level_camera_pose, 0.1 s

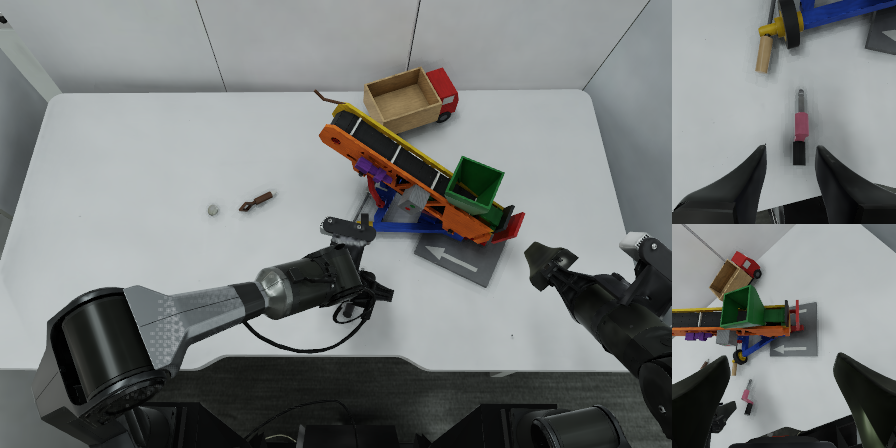R 277 587 189, -9 70 71, 80 47 -36, 90. L 3 760 223, 7 97 22, 96 -1 -28, 41. Camera 847, -2 92 40, 100 2 0
R569647297491570571580547464090 L501690306507597522596499472041

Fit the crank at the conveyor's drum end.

R569647298491571570580547464090 L503690305508597522596499471041
